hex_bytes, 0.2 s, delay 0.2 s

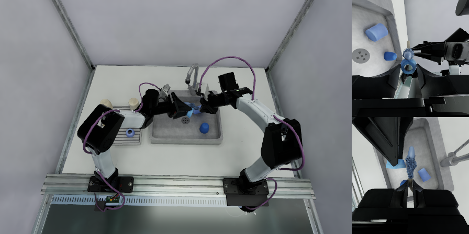R 130 782 499, -72 66 22, 27 -2 96, 11. L 60 774 487, 92 21 33, 24 -97 -8, 47. Camera 931, 1 86 50, 100 -1 0

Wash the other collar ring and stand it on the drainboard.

7287B676A7B27EE86AFFF8057FE801800800800FB8
